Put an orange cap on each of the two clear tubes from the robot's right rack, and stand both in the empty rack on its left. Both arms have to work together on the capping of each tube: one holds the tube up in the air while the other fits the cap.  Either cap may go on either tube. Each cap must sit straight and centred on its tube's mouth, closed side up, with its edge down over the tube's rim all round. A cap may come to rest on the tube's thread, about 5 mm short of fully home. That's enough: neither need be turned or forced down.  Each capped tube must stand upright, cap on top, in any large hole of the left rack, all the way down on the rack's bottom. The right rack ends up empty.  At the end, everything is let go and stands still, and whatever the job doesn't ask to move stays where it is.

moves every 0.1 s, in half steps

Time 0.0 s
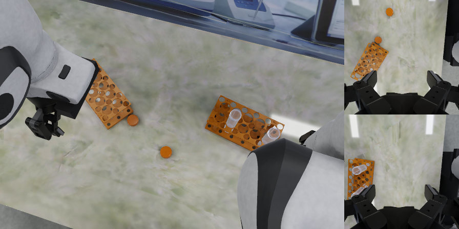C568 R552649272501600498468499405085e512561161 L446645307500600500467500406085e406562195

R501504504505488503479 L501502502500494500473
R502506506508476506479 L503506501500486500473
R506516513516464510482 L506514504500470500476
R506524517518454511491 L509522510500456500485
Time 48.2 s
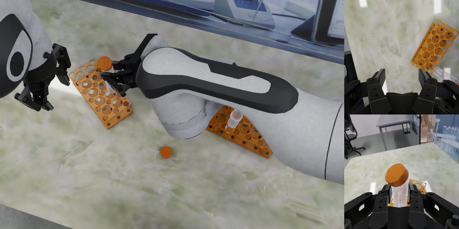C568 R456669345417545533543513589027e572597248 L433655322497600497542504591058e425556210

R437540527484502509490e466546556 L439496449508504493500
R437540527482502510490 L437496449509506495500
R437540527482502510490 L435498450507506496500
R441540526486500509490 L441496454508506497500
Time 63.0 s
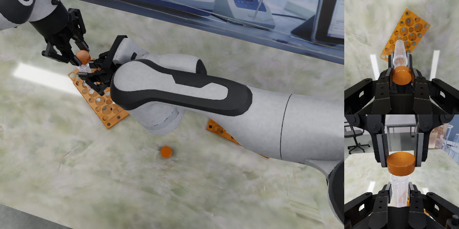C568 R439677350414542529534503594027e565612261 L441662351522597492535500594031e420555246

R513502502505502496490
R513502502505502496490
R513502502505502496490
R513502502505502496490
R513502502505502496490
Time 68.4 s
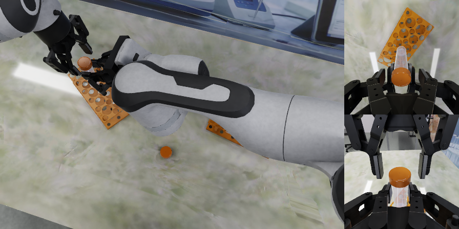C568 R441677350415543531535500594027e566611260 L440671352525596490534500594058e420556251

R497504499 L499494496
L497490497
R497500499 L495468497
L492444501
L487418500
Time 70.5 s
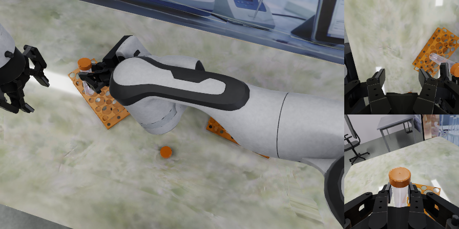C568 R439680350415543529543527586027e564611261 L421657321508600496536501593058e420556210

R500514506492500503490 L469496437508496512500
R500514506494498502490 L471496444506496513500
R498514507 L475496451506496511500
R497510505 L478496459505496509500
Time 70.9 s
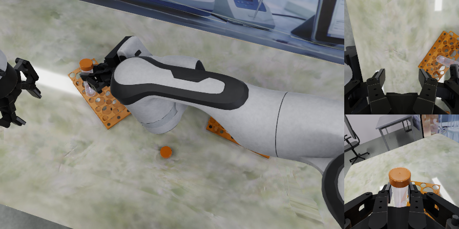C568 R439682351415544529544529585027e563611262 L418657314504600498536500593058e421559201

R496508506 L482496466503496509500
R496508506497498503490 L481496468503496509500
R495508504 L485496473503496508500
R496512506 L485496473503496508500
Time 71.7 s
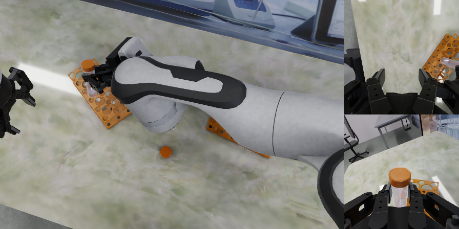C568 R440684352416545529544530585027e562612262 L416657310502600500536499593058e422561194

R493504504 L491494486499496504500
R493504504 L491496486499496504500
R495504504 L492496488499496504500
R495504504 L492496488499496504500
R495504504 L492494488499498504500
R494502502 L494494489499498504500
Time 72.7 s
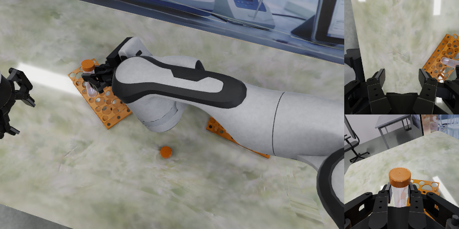C568 R440684352415545528544530585027e563613263 L416657310502600501536499593058e423562193

R496502501 L494496489499496504500
R496502501 L494496489
R496502501 L497498491
R496500501 L497498492
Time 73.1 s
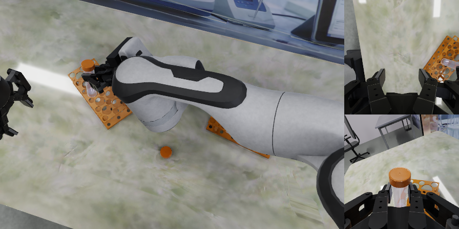C568 R439685352415544528544530585027e563613263 L415657309500600501535499594058e423563192

R496500501 L498498494
L498500494
L499500496
L499500496
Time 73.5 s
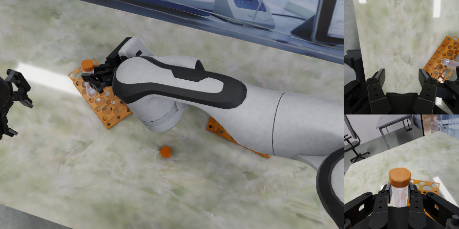C568 R439685352415544528543530585027e563613263 L415657309500600501535499594058e423563192

L499500496
L499500496
L499500496
hold
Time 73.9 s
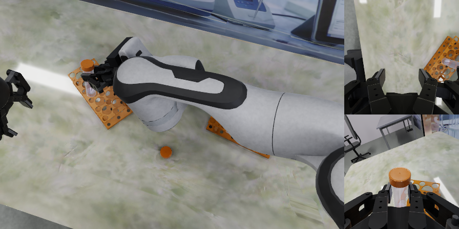C568 R439685352414544527543530585027e563614263 L415657308500600501534499594058e424563192

hold
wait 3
R503504501
R503510503
R503510503
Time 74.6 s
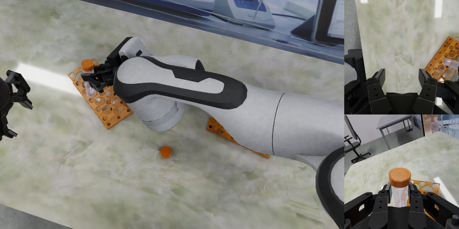C568 R439685352414543527543531585027e563615263 L415657308500600500534500594058e424563192

R504514505
R504516505
R504516507
R503516508
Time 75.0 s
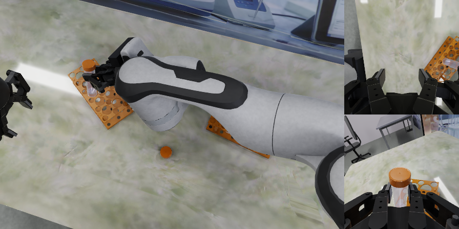C568 R440686353414543527543531585027e563616263 L415657308500600500534500594058e424563192

R503514509
R501514510
R501514510
R499514509
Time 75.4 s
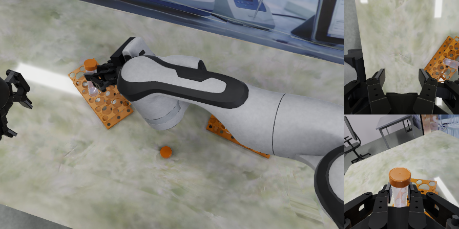C568 R440687354414543527543532585027e563617263 L415657308500600500534500594058e424563192

R497514505
R497514503
R495518497508496497490e501520504
R494520494511494496490e503524503
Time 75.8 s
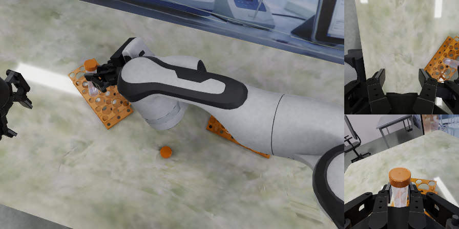C568 R440688354414543527542530586027e563618264 L415657308500600500534500594058e424563192

R496518493509496497490
R495518491511496496490
R497516491515494495490
R499512490515494495490
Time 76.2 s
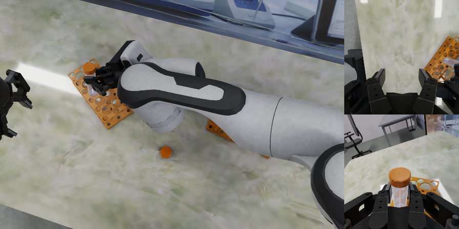C568 R439690353414543526539526588027e564620264 L415657308500600500534500594058e424563192

R498514488519494494490
R497516484521492493490
R497516484521494493490
R499516484523494492490
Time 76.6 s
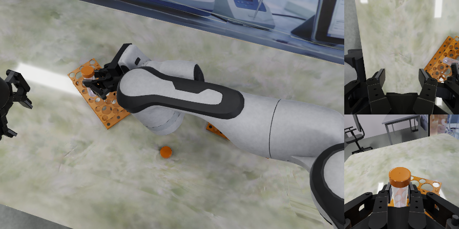C568 R438692351413543525536519592027e564622264 L415657308500600500534500594058e424563192

R499518484525494492490
R499516484523494492490
R501518485523494492490
R502520487522494495490e510526499
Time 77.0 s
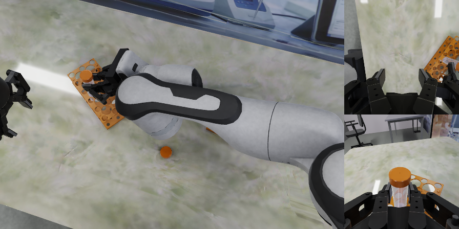C568 R437693350414544525533511594027e564623264 L415657308500600500534500594058e424563192

R503518489520496496490e510526499
R503520491516498497490
R504520492514498498490
R506518494512500498490
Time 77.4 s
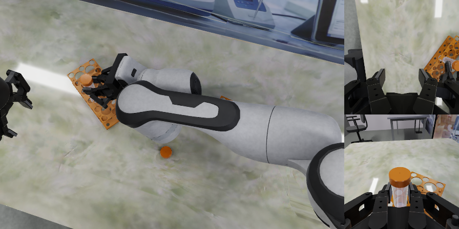C568 R437696349414544525530504595027e564626265 L415657308500600500534500594058e424563192

R507518496510500499490
R506518498508502499490
R506516498506502500490
R506514500506502500490
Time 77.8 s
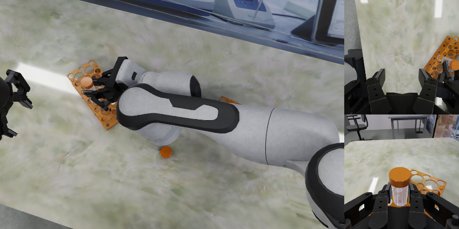C568 R437698348414544525529503596027e565628265 L415657308500600500534500594058e424563192

R507510502508502499490
R508506504508502499490
R508504504508502499490
R508504504506502498490
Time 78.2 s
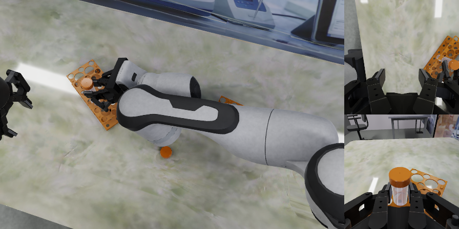C568 R437699348414544525529503596027e565628265 L415657308500600500534500594058e424563192

R508504504506502498490
R508504504506502498490
R508504504506502498490
R508504504506502498490
R508504504506502498490
R504504501
R504504499
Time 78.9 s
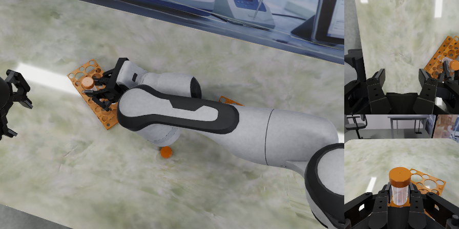C568 R437699348414544526529501596027e565629265 L415657308500600500534500594058e424563192

R501504497
R501504497
R501504497
R501504497
R501504497
R501504497
R501504496
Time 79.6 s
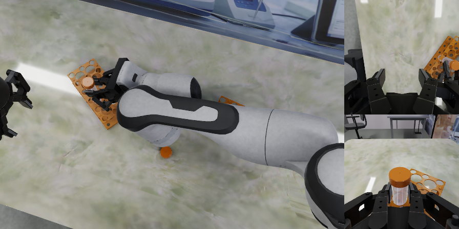C568 R437699349414544527530500596027e565629265 L415657308500600500534500594058e424563192

R501504496
R501504497
R501504497
R501504497
R501504497
R501504497
R501504497
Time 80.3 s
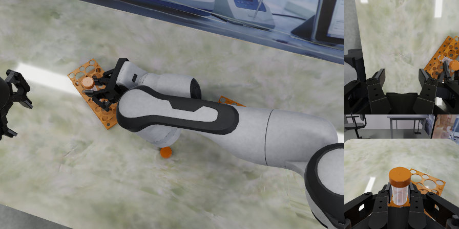C568 R437699348414544527530500595027e565629265 L415657308500600500534500594058e424563192

R501502497498500501537
R501500497498500501537
R501498497498500501537
R499490498501500502529
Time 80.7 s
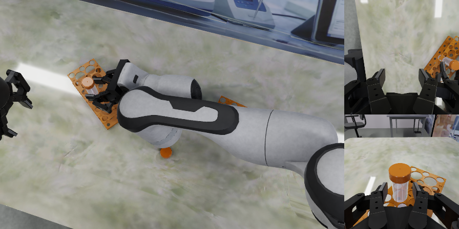C568 R438701348414544527530500595049e565629265 L415657308500600500534500594058e424563192

R497482499501500502520
R499476498501500502511
R513452494
R527428491
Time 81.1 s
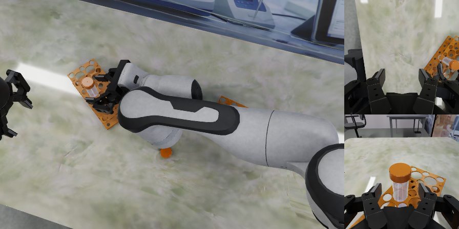C568 R438700348414544527530500595065e566628264 L415657308500600500534500594058e424563192

R540406487
R550394479
R544408475
R550418467496498495500
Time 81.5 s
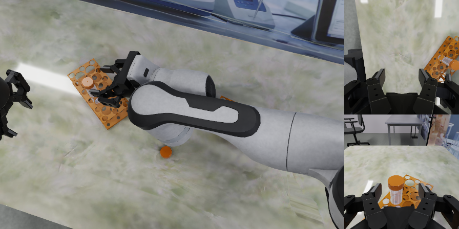C568 R444689349414540530532498595065e571624260 L415657308500600500534500594058e424563192

R555426463494498494500
R559430462492500494500
R571444460492502496500e551438432 L502500499500502500500
R582458456492506496500e554446427 L504502501
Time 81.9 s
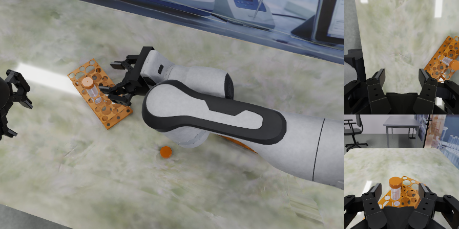C568 R455679346414540532535498594065e579617251 L415657308500600500534500594058e424563192

R587470452492508496500 L506502500
R564480458494506496500 L506502500
R563484460494506496500 L523510499497510499500
R565486462494508496500 L537518498497516497500
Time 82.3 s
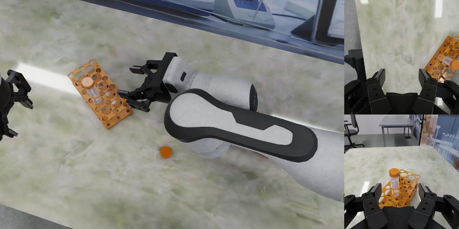C568 R467678342416540536539500592065e587615242 L415657308499600500535500594058e424562192

R576486462496510495500 L552524500494520496500
R563484467496508495500 L551524500496518495500
R568484465498510494500 L559528501497520492500
R572486464498512494500 L566530503497524491500
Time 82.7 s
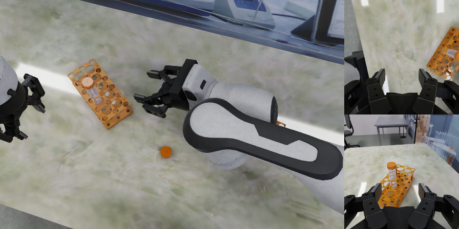C568 R478677339418540541545500589065e592614233 L421660307499600496543504590058e422561195

R580488463498512494500 L577534504499526490500
R565488468498510494500 L564530504499522490500
R569488467498510494500 L566534503499522490500
R571490466498510494500 L569536505499524490500
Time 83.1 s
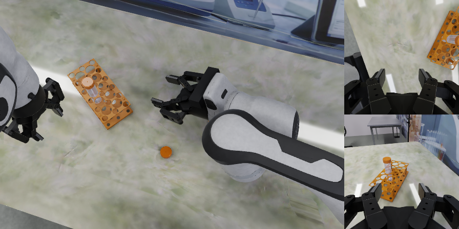C568 R490677335421540546551501586065e597613223 L429664307500600494552505585058e420559199

R579490465498512494500 L577538504499526490500
R563490469498508494500 L566532503499522490500
R567492467498508494500e514482426 L566534503499522490500
R570492464498508494500e512484422 L569534505498524488500
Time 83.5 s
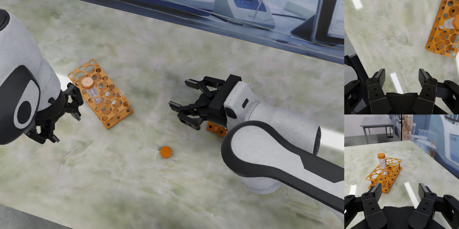C568 R502676332425540552557499582065e600613212 L437668307501600492562506579058e419557204

R579494464496510495500 L575536505496526489500
R563498467495508497500 L564528504497522491500
R566500464493508498500 L567530505497522491500
R568498463493508498500 L571530506497524491500
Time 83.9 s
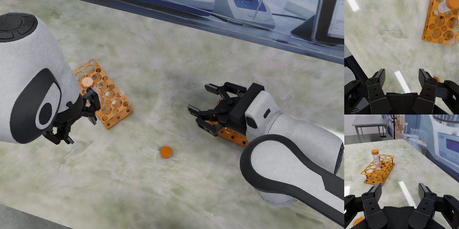C568 R514676329429540558562498578065e602613201 L445672307502599489570507571058e419556210

R576498462493508498500 L578534506496526489500
R559496468493506498500 L567530505499520490500
R563494467495506497500 L570532507496520489500
R565494466495508497500 L571532506496522489500
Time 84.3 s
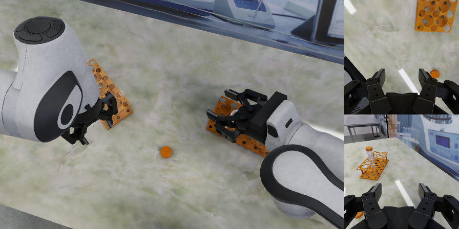C568 R525676326433540562568499574065e602612190 L453676307502599487577507563058e420554216

R575494465495508497500 L578536506496526489500
R559494468495506497500e491496434 L565530506497520491500
R559494468497504497500e489498434 L575534505496524489500
R557494469496506499500 L583540504494528489500
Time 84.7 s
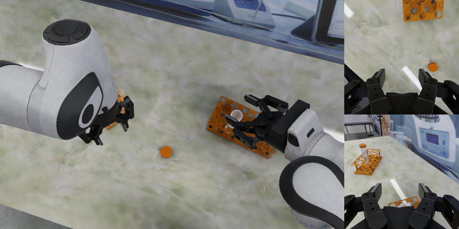C568 R537676322437541566572498570065e601612181 L461680307503599484584506553058e422553224

R546496474494506502500 L579536503496526489500
R533504479 L587542503494528489500
R516512484 L594546503494530487500
R505516490 L583540504494526489500
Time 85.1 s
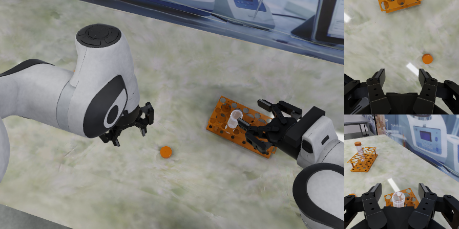C568 R544677320440542568575499567065e600613175 L472685306503598481591506540058e425554234

R494538496 L588544505494528487500
R490558501 L592546505494530487500
R487560506 L582542507494526489500
R484568516 L582552505494524489500
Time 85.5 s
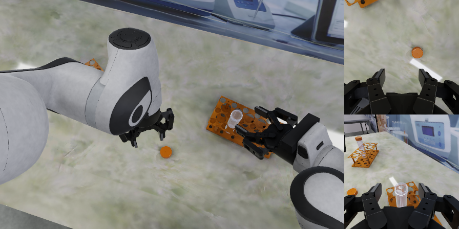C568 R543683318439542567574500567065e601615176 L481690306502597477596504528058e429555243

R485572524 L580562505494524489500
R489554523 L559552506495518491500
R486548528 L542558507497512492500
R485542530 L526560508501508496500
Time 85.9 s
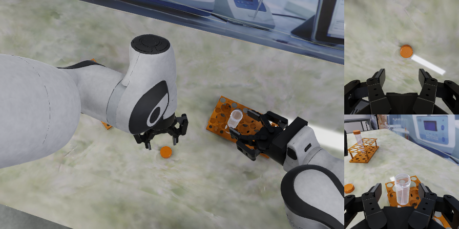C568 R541693320438542566573501568065e603621182 L490698306503596474598502519058e434558253

R488530527 L515546508501504496500
R487526525 L510546505
R490522522 L509544508
R492520521 L507542508505504496500
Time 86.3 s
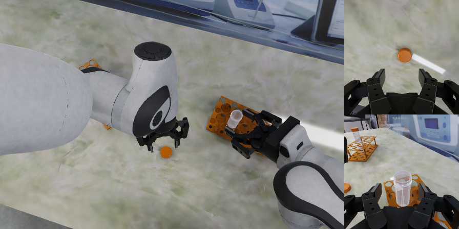C568 R539697322438542566573501568065e604624186 L491705306504596472598502519058e436560259

R496516518 L507534508506504498500
R499510515 L504530507
R500506513 L504526507
R502504512 L504524507
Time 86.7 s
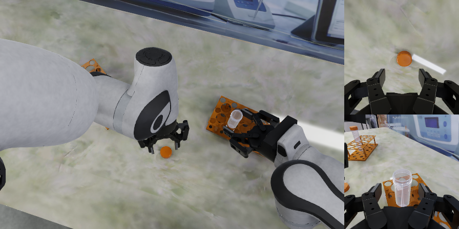C568 R538699323438542566573501568065e604625187 L491709306504596473598501518058e437562262

R501502510 L505524509
R501502510 L503526509
R499502511 L503522509
R499502511 L503518508
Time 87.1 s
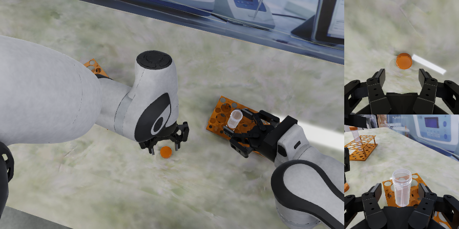C568 R538699323438542566573501568065e604625187 L491711306504596473598501518058e438563264

R499502511 L503516508
R499502511 L503512509
R501502510 L503508509
R501502508 L503506509
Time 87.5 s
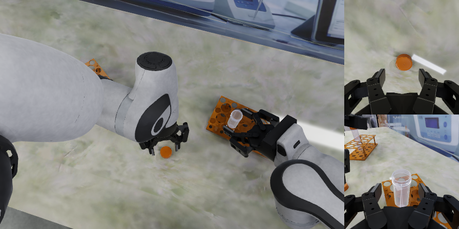C568 R538699324438542566573500568065e604626188 L492712306504596473598501518058e438564265

R500502506 L503506509
R501502504 L503506508
L503506508
L501506508
L501506508
L501506508
L501506508
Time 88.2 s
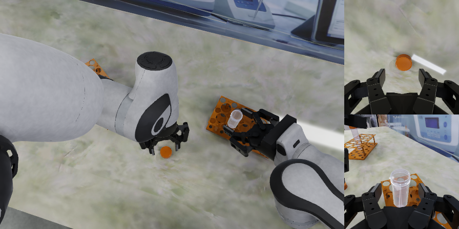C568 R538699324438542566573499568064e604626188 L492712306504596473598501518058e438564265

L503506508
L502506506
L501504502
hold
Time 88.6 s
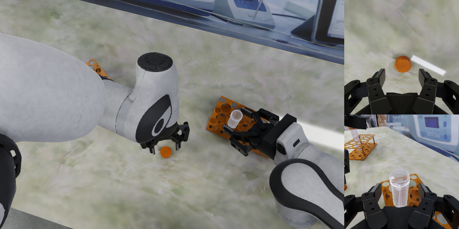C568 R538699325438542566573500568064e605626188 L492713307504596474598501517058e439564265

hold
hold
L501510502
R500498500 L500520500
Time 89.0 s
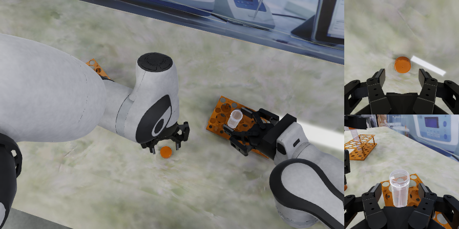C568 R538699325438542566573500568064e605626189 L492713307504597475598501517058e439564265

R500498500500502500460 L500530500
R500498500500502500460 L499538498
R500498500500500500460 L501536497
R497500499502500499460 L502534499
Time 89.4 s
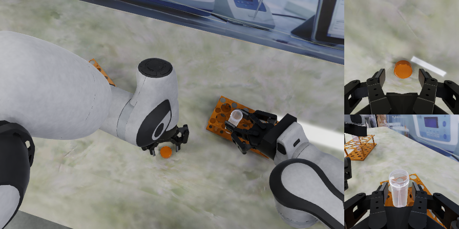C568 R538699325438542566573500568037e605626189 L492718306504597475599501517058e441566268

R497500499502500499460 L503522501
R497500499500500500467 L503514503
R499500498500500500473 L504506505
R499500498500500500473 L504500505
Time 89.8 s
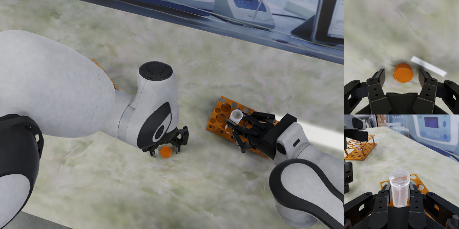C568 R538699325438542566573500568027e605626188 L492720306504597475598501517058e441568270

R499488492500500500473 L503498503500500500460
R499476485 L503498503500500500460
R499458484 L503500501500500500460
R500440481 L500500500500500500460
